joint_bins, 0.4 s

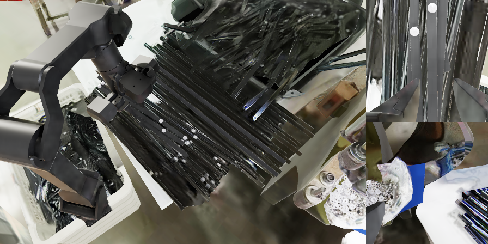R joints 1 70 74 -44 -1 0, 354 -226 276, 75 1 -66, 1 -100 -1, 86. L joints 40 91 69 -78 18 115, 214 340 111, 7 -34 -94, -96 -29 3, 28. Camera 98 11 713, 27 34 -90, 79 -61 0

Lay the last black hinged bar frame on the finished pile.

128 128 128 128 128 128 255 128 127 144 111 128 128 84
